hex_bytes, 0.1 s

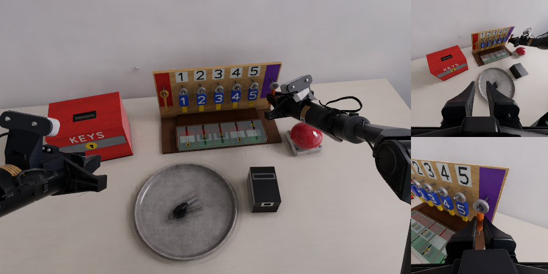R 201 593 611, -50 36 79, 85 0 53, 12. L -204 408 266, 28 65 71, 95 -9 -28, 24. Camera 698, 0 79 61, 100 0 0

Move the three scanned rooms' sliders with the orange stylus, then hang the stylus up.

80B80C816800800800FFF800800800800800800BFE
